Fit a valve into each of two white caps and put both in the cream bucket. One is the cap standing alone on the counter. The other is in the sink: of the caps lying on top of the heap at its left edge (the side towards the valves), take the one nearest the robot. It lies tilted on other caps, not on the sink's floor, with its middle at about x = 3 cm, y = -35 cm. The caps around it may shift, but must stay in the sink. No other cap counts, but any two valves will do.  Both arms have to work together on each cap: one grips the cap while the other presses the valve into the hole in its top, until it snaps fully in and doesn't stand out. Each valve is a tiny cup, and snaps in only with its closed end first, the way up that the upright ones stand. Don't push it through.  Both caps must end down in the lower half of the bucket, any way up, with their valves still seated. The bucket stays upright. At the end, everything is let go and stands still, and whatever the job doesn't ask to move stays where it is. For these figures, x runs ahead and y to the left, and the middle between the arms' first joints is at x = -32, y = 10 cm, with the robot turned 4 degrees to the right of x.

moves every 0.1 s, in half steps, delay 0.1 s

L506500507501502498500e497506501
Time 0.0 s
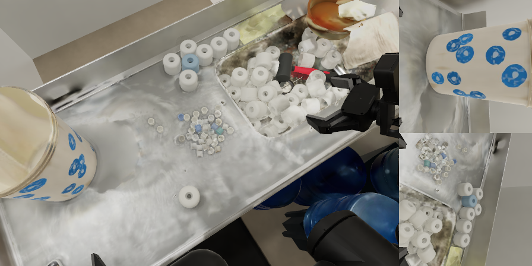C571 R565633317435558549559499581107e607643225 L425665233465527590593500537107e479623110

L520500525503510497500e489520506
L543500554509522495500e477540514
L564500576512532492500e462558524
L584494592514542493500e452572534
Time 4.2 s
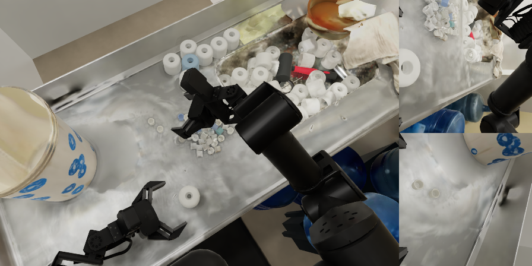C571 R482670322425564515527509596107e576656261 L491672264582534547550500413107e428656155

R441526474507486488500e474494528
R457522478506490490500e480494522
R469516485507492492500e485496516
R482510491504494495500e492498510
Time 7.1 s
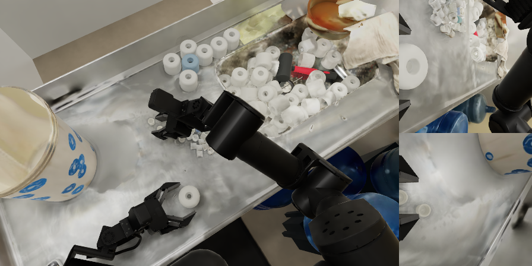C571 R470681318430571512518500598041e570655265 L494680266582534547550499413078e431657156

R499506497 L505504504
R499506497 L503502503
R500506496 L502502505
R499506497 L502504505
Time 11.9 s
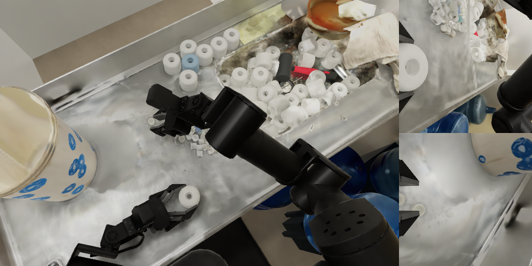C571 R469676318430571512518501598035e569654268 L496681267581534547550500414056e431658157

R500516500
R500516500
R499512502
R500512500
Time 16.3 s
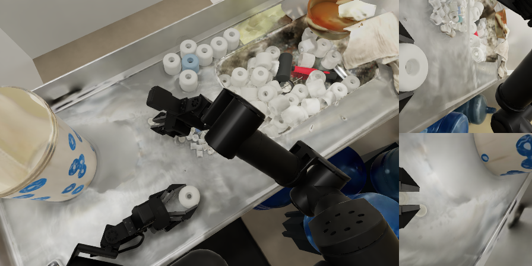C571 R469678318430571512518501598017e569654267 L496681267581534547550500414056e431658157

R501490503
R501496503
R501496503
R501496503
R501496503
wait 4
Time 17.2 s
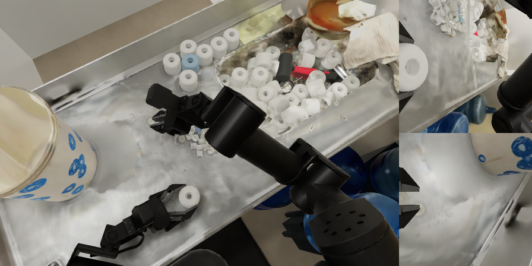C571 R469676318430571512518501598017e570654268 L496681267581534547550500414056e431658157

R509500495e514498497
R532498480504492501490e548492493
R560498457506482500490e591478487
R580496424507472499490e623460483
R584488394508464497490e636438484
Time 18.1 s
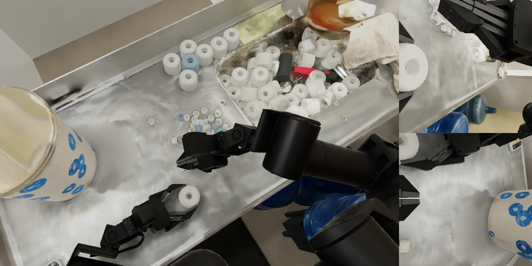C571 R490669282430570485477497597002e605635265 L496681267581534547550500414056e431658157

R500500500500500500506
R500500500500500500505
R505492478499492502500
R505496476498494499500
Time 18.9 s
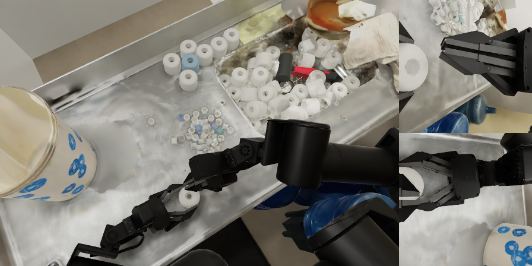C571 R494667272433571477466499594004e611628266 L496681267581534547550500414056e431658157

R495502513499502502500e497506497
R486506550500504504500e484524496
R478512597504508506500e467546495
R473520625504508506500e447562498
R474526628501506503500e432566503
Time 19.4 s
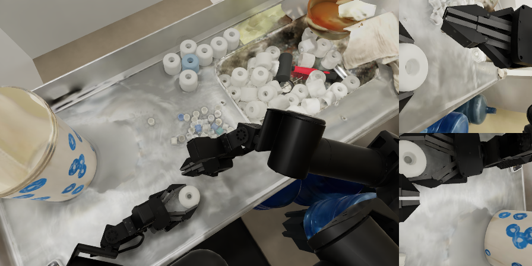C571 R491669285431569479469497595004e606634266 L496681267581534547550500414056e431658157

R475532615498504499500e422564507
R476532592496502499500e421554509
R481530563495500496500e433538510
R488520536e456522508
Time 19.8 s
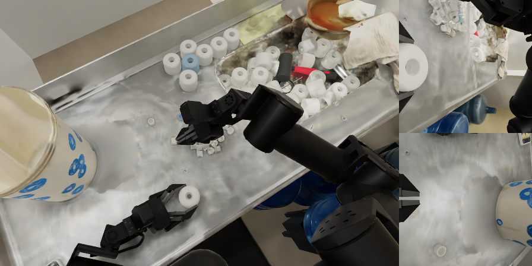C571 R488676305432570479470499595004e593645266 L496681267581534547550500414056e431658157

R492506514e479508504
R497500503
hold
hold
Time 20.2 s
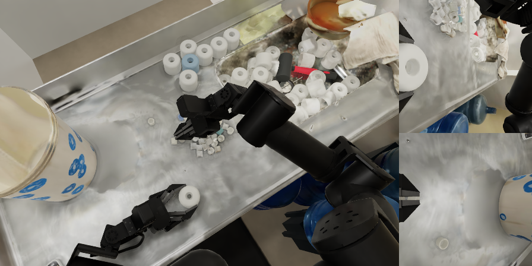C571 R486677308432570479470500595004e588648267 L496681267581534547550500414056e431658157

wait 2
R499504502498500499530
R499508502498500499530
R500510500500500500520
R500510500500500500505
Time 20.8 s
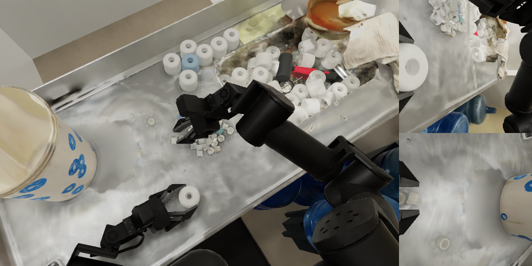C571 R486678309432570478470501595032e588648267 L496681267581534547550500414056e431658157

R500512500
R500510500
R501508498
R503508499
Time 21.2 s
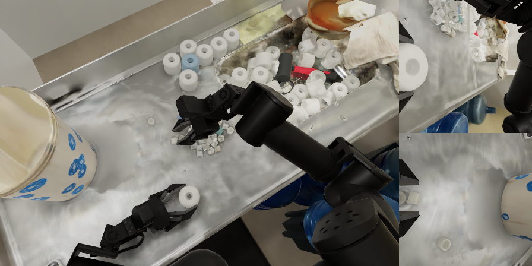C571 R486679309432570478470501595034e587648267 L496681267581534547550500414056e431658157

R503508499
R500508500
R500508500
R500508500
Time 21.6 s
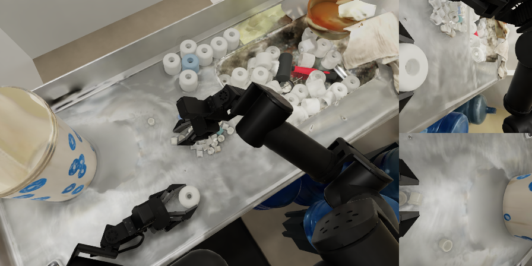C571 R486681309432570478470501595034e588648266 L496681267581534547550500414056e431658157

R500508500
R500508500
R501506498
R503508499
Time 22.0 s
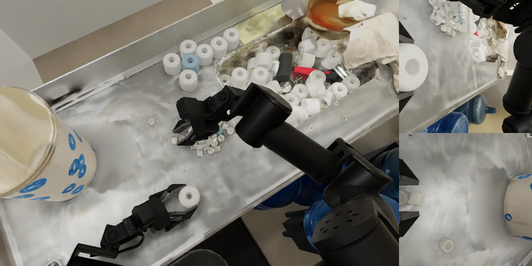C571 R486682309432570478470501595034e587648266 L496681267581534547550500414056e431658157

R500508500
R500508500
hold
hold
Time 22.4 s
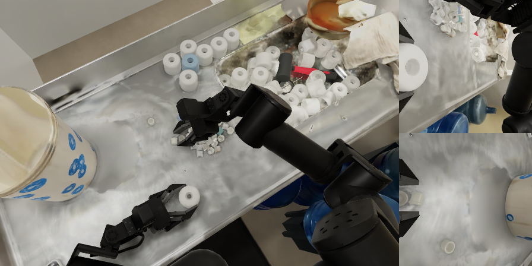C571 R486683309432570478470501595034e587648266 L496681267581534547550500414056e431658157

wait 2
R502502501500500500476
R502500501500500500476
R500500500500500500484
R500500500500500500493
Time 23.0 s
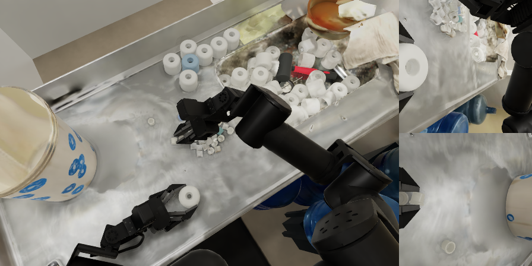C571 R486683309432570478470501595017e588648266 L496681267581534547550500414056e431658157

R500500500500500500493
R500500500500500500493
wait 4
R500490500
R500480500
R500472500
R500470504
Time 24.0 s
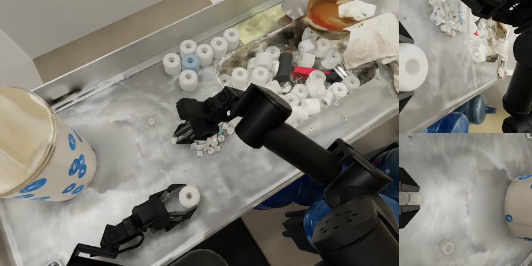C571 R486681308433570478470501595017e588648266 L496681267581534547550500414056e431658157

R500472504
R500472504
R499480502
R499490502
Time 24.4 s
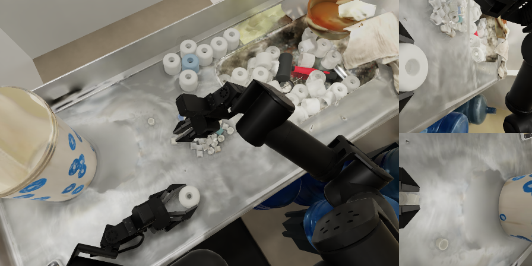C571 R486677308433570478470501595017e588647267 L496681267581534547550500414056e431658157

R501496503
R501496503
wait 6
R497496497502498501490e503496503
R491488490506494502490e513486512
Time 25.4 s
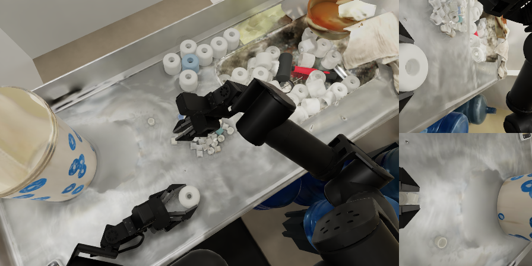C571 R486676309432570478470501595017e588647268 L496681267581534547550500414056e431658157

R484480476511490504504e523472522
R481474462513486505500e533458531
R483472446513484505490e540444535
R491474432511484504490e546432536
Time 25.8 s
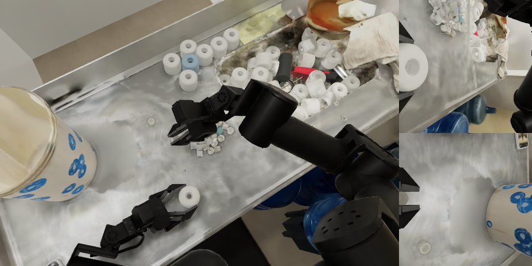C571 R483671304431569478465494593017e592642272 L496681267581534547550500414056e431658157

R501480416506486502504e549424533
R514488411502490501500e549416528
R528496410498494499490e549410524
R540502412494498493490e545410516
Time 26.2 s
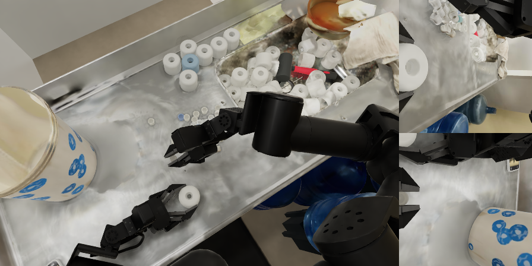C571 R483666286430567475457489590017e603625279 L496681267581534547550500414056e431658157

R547504420491502490504e537416509
R548504433491506490500e533422503
R545506447491508490490e527432498
R536504463494508493490e519450495
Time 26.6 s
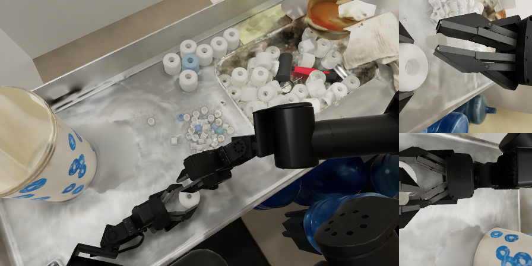C571 R492666271433569473460497592017e610608281 L496681267581534547550500414056e431658157

R522502479497506497504e513470494
R512504487e505488498
R504502495498500499490
hold
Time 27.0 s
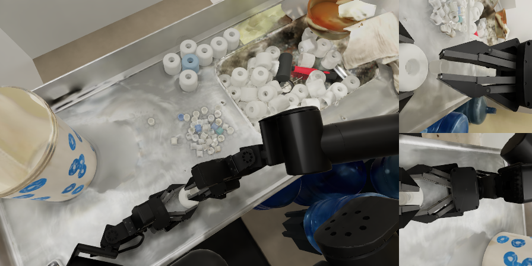C571 R496667267434570474463500593017e613602280 L496681267581534547550500414056e431658157

R499502497500500500504
hold
R500502500500500500490
hold
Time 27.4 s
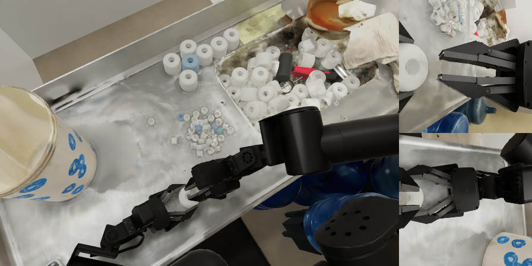C571 R496667267434571474463500593017e613602280 L496681267581534547550500414056e431658157

R501500498500500500504
R495504496
R491506496500500500490
R490506494
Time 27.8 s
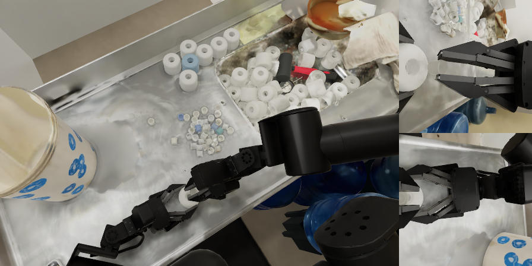C571 R495667267434571474463500593017e612603280 L496681267581534547550500414056e431658157

R491506496500500500504
R490506498
R490504498500500500490
R492504499
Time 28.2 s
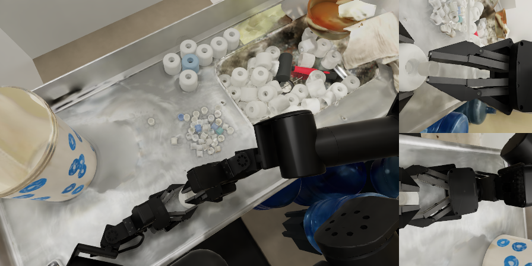C571 R493668265434571473463501593017e611607281 L496681267581534547550500414056e431658157

R494504500500500500504
R497506501
R499506504500500500490
R499506502
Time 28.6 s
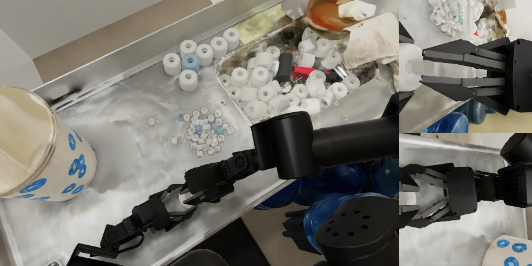C571 R492669265434571473463501593017e610609281 L496681267581534547550500414056e431658157

R500506500500500500504
R500506500
R500506500500500500490
R500506500
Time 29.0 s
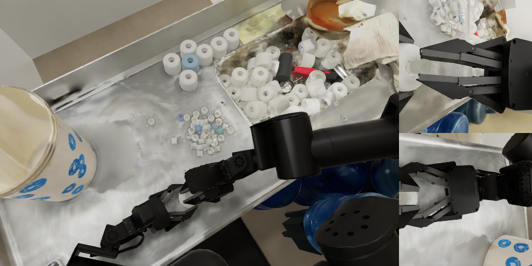C571 R492670266434571473463500593017e610610281 L496681267581534547550500414056e431658157

R501506498500500500504
R501506498
R500506500500500500490
R499506502
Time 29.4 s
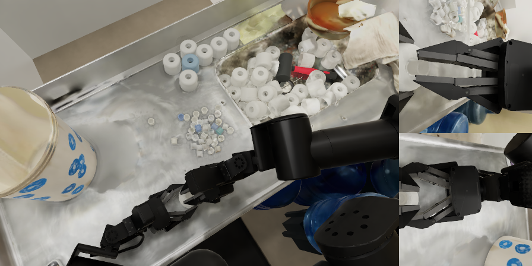C571 R492671265434571473462500593017e610610281 L496681267581534547550500414056e431658157

R500506500498502499504
R500506500
R500504500500500500490
hold
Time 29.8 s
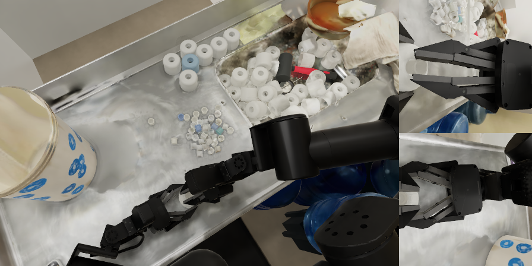C571 R492672265434571473463501593017e610610281 L496681267581534547550500414056e431658157

R500502500500500500504
hold
R500500500500500500514
R500500500500500500509
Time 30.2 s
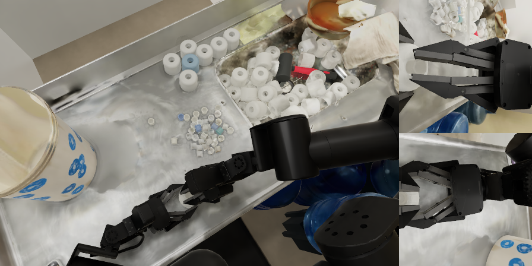C571 R492672265434571474463500593019e610611280 L496681267581534547550500414056e431658157

R500498500500500500506
hold
R500490500
R500484500
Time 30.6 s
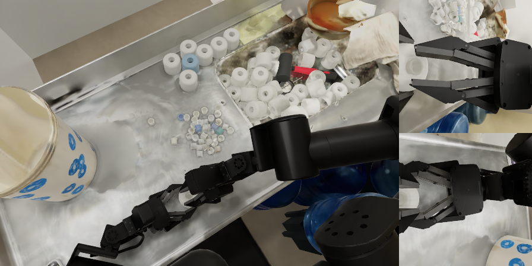C571 R492672265434571473463501593026e610610281 L496681267581534547550500414056e431658157

R500488504
R500494504
R499498502
R499498502
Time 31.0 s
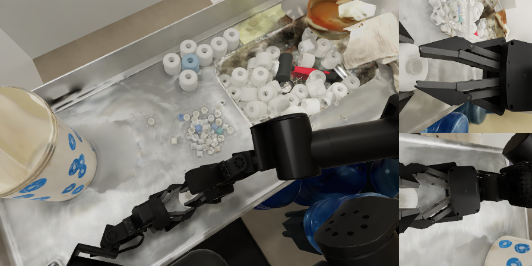C571 R492671265434571473463501593026e610610281 L496681267581534547550500414056e431658157

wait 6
R500502500500500500485
R500506500500500500485
R500508500500500500489
R501512498
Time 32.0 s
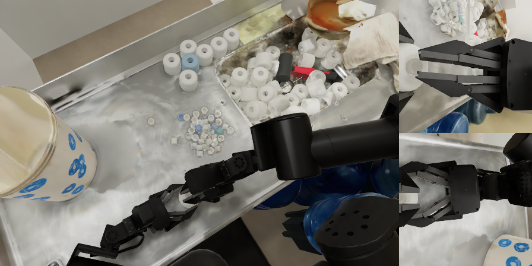C571 R492671266434571474463500593013e610610281 L496681267581534547550500414056e431658157

R501512498
R501514496
R500512496
R501512496
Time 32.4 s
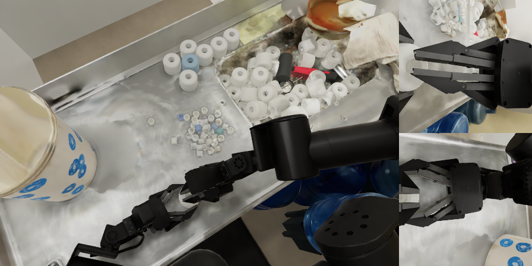C571 R492672266434571474463499593011e610611280 L496681267581534547550500414056e431658157

R501510496
R501508496
R501494496
R503486497
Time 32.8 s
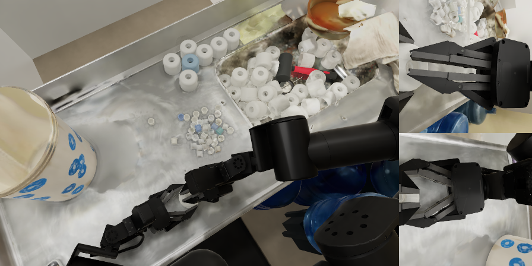C571 R492673266434571474463500593011e610611280 L496681267581534547550500414056e431658157

R500478500
R499476502
R499476502
R501476503
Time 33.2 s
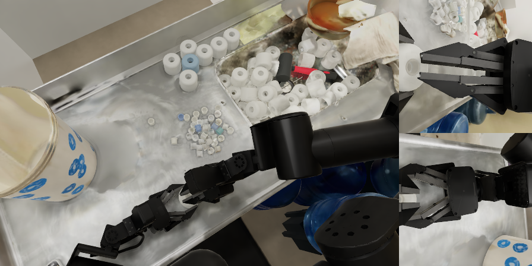C571 R492669265434571473463501593011e610609281 L496681267581534547550500414056e431658157

R499476502
R499476502
R499486502
R501496503
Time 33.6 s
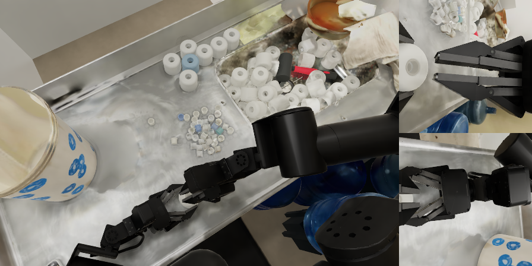C571 R492665265434571473463501593011e610607282 L496681267581534547550500414056e431658157

hold
hold
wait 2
R504504506498502499500e503496499
R521518523500510494500e511480494
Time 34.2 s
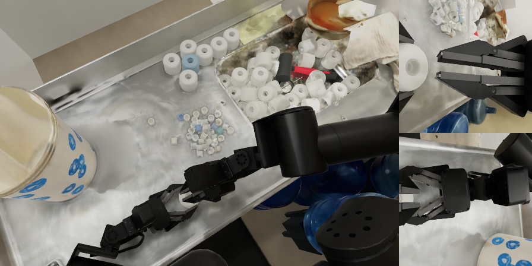C571 R492664265434571474463500593011e610607282 L496681267581534547550500414056e431658157

R547538549501518487500e522458487
R573552570503524482500e528432483
R600564590506532474500e526412484
R623564601510534470500e516396487
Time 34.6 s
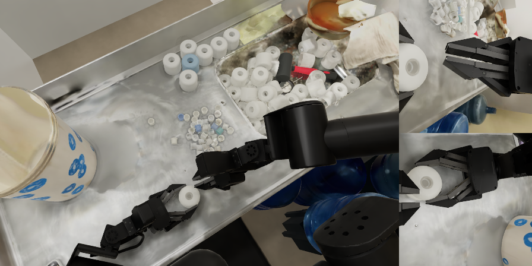C571 R503672277438577484477501597011e614595279 L496681267581534547550500414056e431658157

R638554614517532468500e500380494
R652550611519526464500e479370504
R652534611521520463500e458374513
R636514611525516465500e438384520
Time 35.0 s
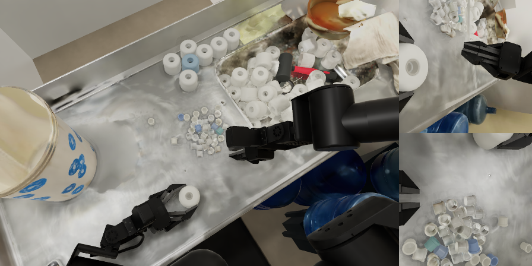C571 R530681300454589507497491600011e613572279 L496681267581534547550500414056e431658157

R614500606526508467500e422398529
R589490596525502471500e414418532
R561486583522498477500e414438532
R537486569518494481500e420456528
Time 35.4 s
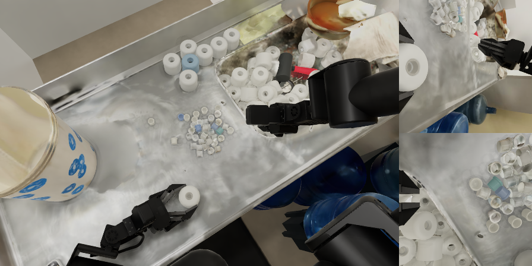C571 R549680320472593525500474597011e600554283 L496681267581534547550500414056e431658157

R521490549512494486500e436472524
R510496528508496490500e460486514
R504500510e484496507
hold
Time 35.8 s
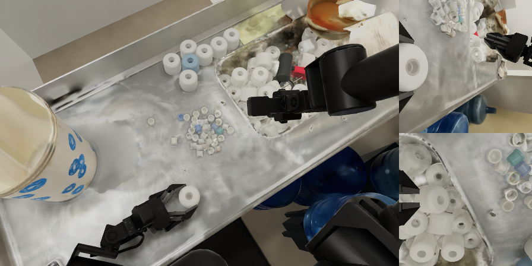C571 R553677331480592534493464593011e587547287 L496681267581534547550500414056e432658157

hold
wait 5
L505474535502492512490
L510446567505484526490
L513424581510484530490
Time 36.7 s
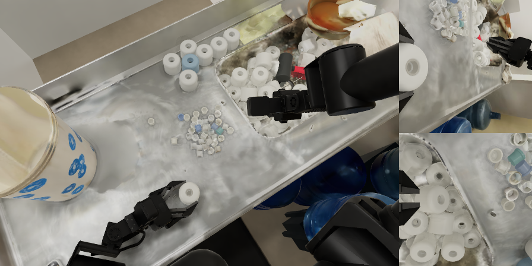C571 R554678331481592534493464593011e587547287 L495680271576540551554503416056e432659161

L515416581510488530490
L508420577508494533490
L503420572509500536490
L494426562508506538490
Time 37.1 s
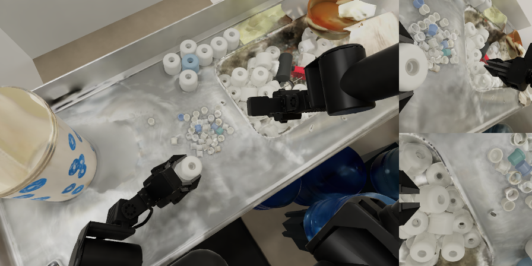C571 R554678331481592534493464593011e587547287 L496667286560555558559519421056e432659183

L489432554506510539490
L480440550504512538490
L477442547504512538490
L471446544503512540490
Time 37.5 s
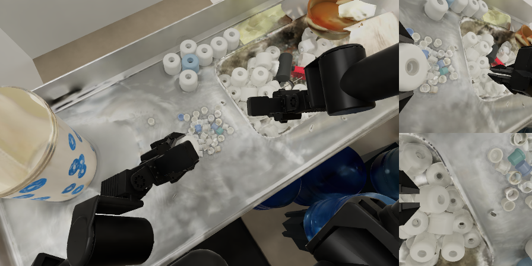C571 R554678331481592534493464593011e587547287 L493656296548569555546533418056e424647209

L471446540501514539490
L465448538501512539490
L465450533500512539490
L464452531499512540490
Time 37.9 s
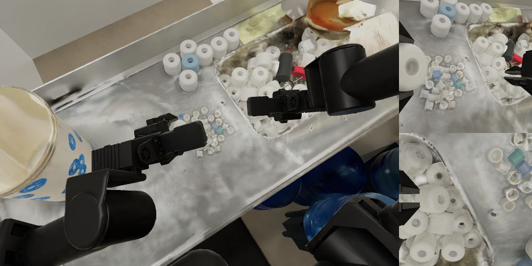C571 R554678331481592534493464593011e587547287 L487647303533580550528542414056e417627225

L461452532501512541490
L459452527501510539490
L458454524500510539490
L458454524499510540490
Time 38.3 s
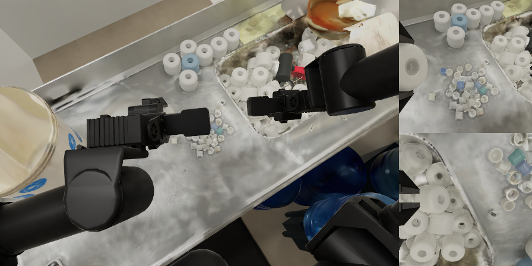C571 R554678331481592534493464593011e587547287 L480639307514588546508545411056e414606234

L454454523499510540490
L453454520500510539490
L451456519500510539490
L449456518500512539490
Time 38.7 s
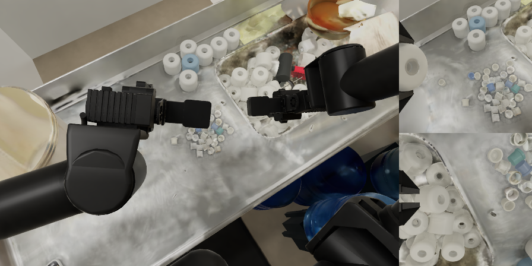C571 R554678331481592534493464593011e587547287 L471631311493589544489543410056e415588236

L448456518498514538490
L444456516496514537490
L438456516497514535490
L436456515495516535490e496432479
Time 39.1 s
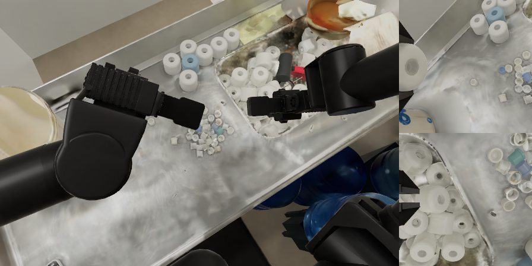C571 R554678331481592534493464593011e587547287 L461623314474586543468534412056e415575235

L432456514493516534490e497434475
L430450513491516533490
L429456510488518530490
L426460507487518527490
